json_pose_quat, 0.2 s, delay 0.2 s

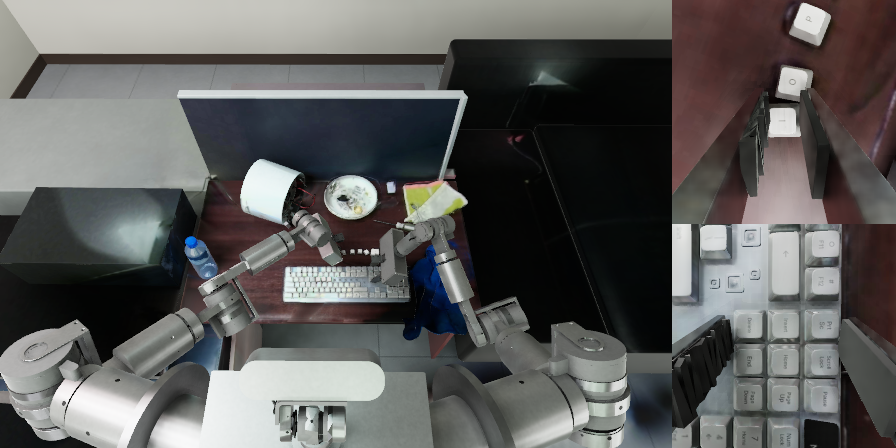R 494 -159 36, 1 40 -91, 100 -1 0, 55. L 587 -35 17, 14 -38 -92, -94 -35 0, 15. Camera -118 -30 1289, 54 0 -84, 0 -100 0
{"right": {"position": [0.494, -0.159, 0.036], "rotation": [0.144, -0.695, -0.689, -0.148], "gripper": 0.055}, "left": {"position": [0.587, -0.035, 0.017], "rotation": [0.118, 0.804, -0.558, 0.169], "gripper": 0.015}}

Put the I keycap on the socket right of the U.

{"right": {"position": [0.493, -0.159, 0.036], "gripper": 0.050}, "left": {"position": [0.586, -0.034, 0.021], "gripper": 0.010}}
